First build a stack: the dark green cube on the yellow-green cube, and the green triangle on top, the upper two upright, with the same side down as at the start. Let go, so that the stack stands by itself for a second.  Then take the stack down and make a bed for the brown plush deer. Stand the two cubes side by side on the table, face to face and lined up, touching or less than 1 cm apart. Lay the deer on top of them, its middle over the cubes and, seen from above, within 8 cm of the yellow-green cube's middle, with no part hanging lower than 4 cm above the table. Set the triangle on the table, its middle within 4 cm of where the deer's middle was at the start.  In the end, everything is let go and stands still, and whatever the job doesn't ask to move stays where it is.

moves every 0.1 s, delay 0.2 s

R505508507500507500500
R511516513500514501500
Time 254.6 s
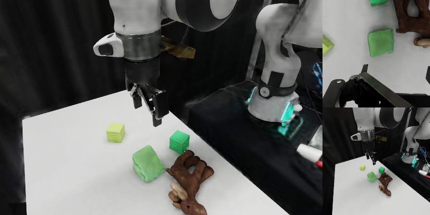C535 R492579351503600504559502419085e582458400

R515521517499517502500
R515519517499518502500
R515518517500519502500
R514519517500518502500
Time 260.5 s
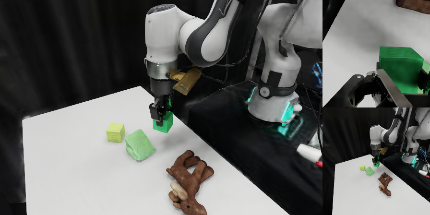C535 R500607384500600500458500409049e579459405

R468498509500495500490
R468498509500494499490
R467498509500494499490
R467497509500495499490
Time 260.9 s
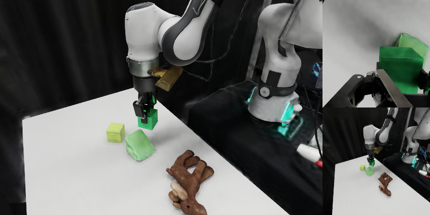C535 R486606387499600500465499406049e571462403

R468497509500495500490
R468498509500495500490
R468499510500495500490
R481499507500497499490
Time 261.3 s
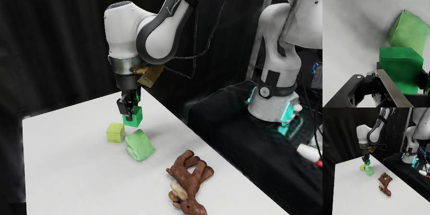C535 R473605390500600500473500404049e564466402

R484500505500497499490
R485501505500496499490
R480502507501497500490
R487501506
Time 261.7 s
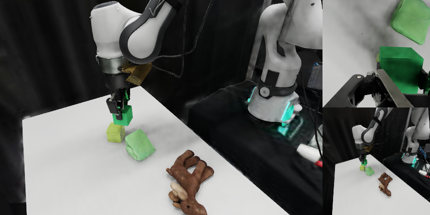C535 R464606392500600500479500402049e558470402

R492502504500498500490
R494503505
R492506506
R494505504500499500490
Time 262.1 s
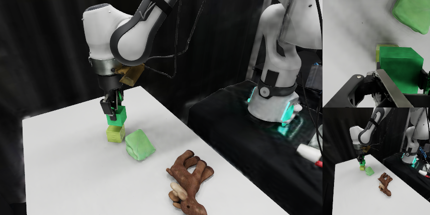C535 R459607393500600500482500402049e555473401

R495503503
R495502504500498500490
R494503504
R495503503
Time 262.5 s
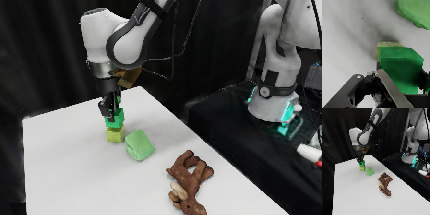C535 R456610394500600500484500401049e552476401

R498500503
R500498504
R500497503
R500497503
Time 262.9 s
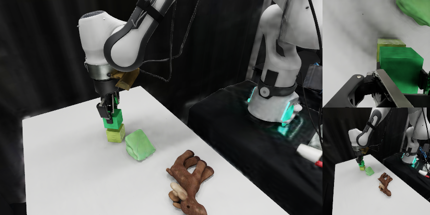C535 R455611394500600500485500401049e551477401

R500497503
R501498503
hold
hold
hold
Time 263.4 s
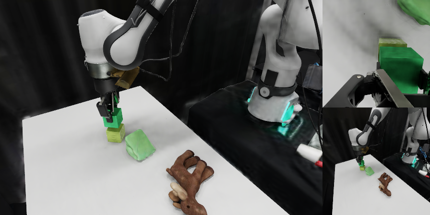C535 R455611395500600500485500401049e551477401

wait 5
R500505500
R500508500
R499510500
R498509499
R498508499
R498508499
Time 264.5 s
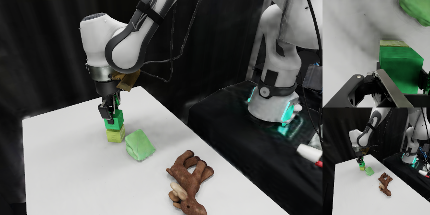C535 R456613395500600500485500401049e550478401

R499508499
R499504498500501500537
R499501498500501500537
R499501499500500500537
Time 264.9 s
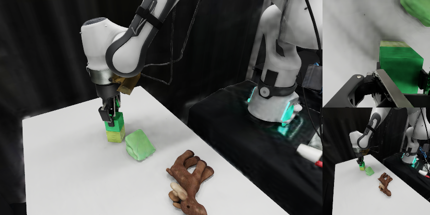C535 R455616395500600500484500401049e549479401

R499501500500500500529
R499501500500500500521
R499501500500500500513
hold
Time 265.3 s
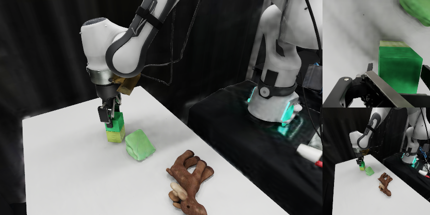C535 R455616395500600500484500401077e549479401

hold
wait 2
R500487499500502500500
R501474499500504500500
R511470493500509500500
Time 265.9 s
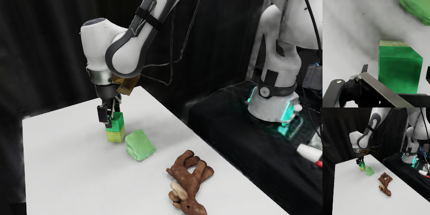C535 R455615395500600500483500401085e550478401

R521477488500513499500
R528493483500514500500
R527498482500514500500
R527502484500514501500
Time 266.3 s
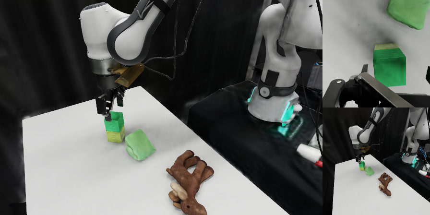C535 R461606390501600500467500406085e556472400

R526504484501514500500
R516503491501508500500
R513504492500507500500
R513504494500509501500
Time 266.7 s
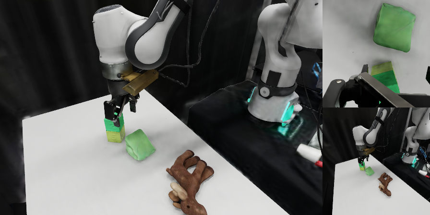C535 R470607384501600500452500412085e561469398

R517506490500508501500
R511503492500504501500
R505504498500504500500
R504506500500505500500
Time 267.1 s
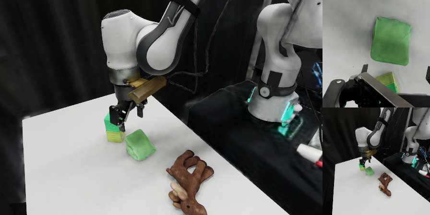C535 R475609380500600500443500418085e563468397

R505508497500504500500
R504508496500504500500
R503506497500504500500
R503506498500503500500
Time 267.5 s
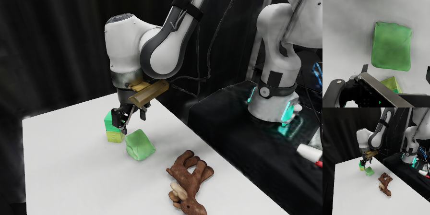C535 R477612379500600500438500422085e562469396

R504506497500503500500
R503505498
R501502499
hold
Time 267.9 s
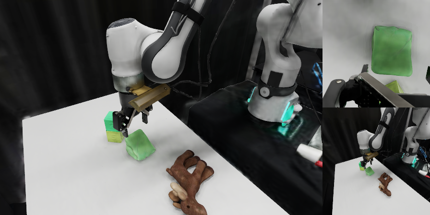C535 R478614378501600500435500424085e562470395

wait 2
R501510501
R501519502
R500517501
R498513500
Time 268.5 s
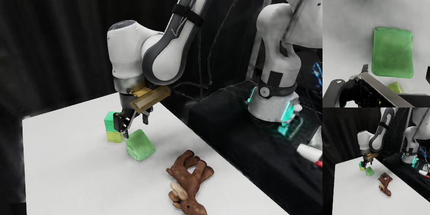C535 R478617379501600500434501425085e561470394

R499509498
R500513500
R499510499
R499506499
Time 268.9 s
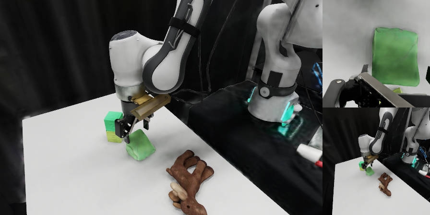C535 R479622379501600500434501425085e558473393

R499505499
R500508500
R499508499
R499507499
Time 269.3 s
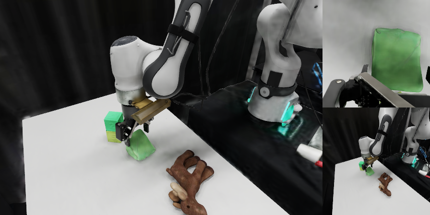C535 R478625379501600500434501425085e556475392

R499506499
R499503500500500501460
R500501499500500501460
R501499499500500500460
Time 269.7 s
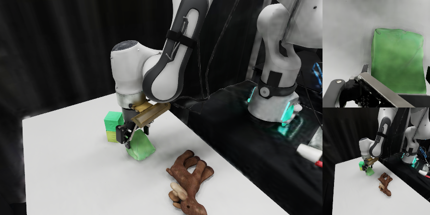C535 R478628379500600500434500425084e554477392

R501499499500500500460
R501499500500500500460
R501500500500500500460
R501485500500497500460
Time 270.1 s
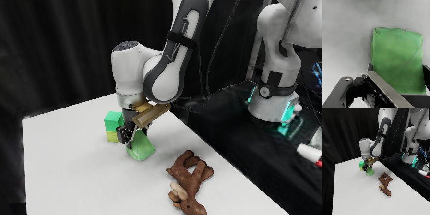C535 R478628379500600500434500425071e554476392

R500470500500493500490
R499453502500487499490
R498450504500483499490
R493452507500482499490
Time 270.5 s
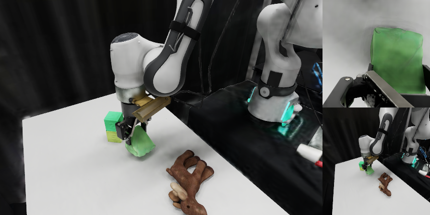C535 R478620378499600500440499420071e558473394

R490453509501482500490
R484460512501484500490
R480468514500485500490
R475483517500487499490
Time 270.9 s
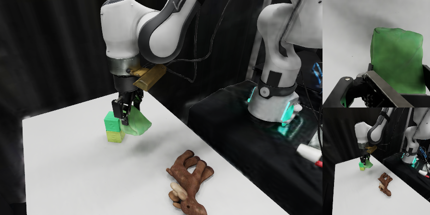C535 R473597381499600500465500406071e567465400

R473492518500488499490
R483499509500493499490
R485501507500494500490
R485500508500492500490
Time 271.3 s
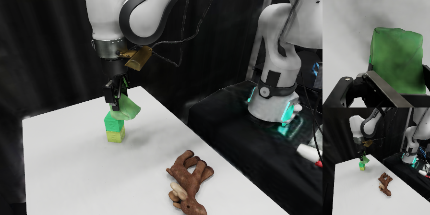C535 R465593388500600500480500402071e566465402

R481501513500493500490
R488502509500496499490
R491503503500496500490
R492503502500496500490
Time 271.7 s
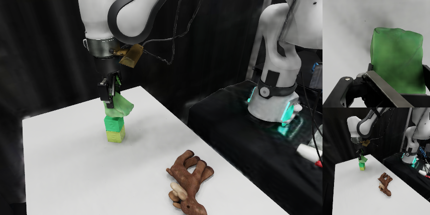C535 R459593392500600500489500401071e562468402

R491505506500496500490
R492504505500497500490
R493503503499497500490
R493503503499497500490
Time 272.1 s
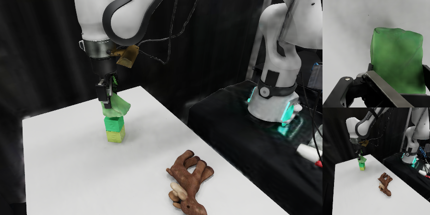C535 R457594393500600500494500400071e559470402

R493504504500497500490
R494503503
R496501500
R498500501
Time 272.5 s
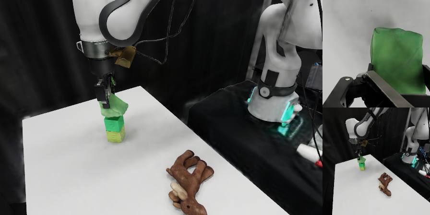C535 R454595395500600500498500400071e558471403

hold
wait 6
R500505500
R500508500
R499510500
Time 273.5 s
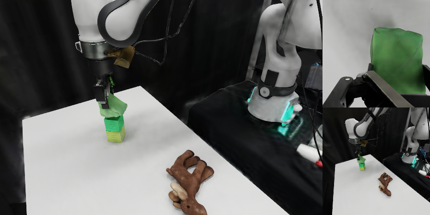C535 R454595395500600500499500400071e557471402

R499507500
R500506499499499500490
R500507499
R499507499
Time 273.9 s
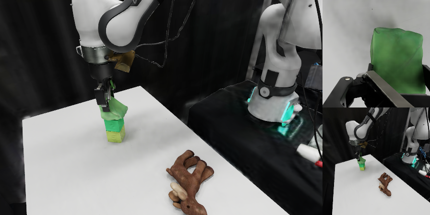C535 R454599395500600501499501400071e555473402

R499504500500500500515
R499500499500500500515
R500500499500500500515
R500500499500500500509
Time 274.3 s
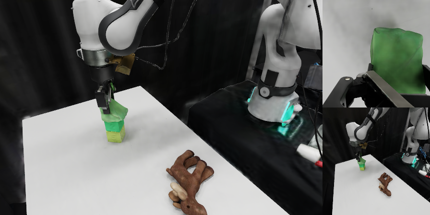C535 R454601395500600500500500400074e554473402

hold
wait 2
R500489500
R500479500
R501465500
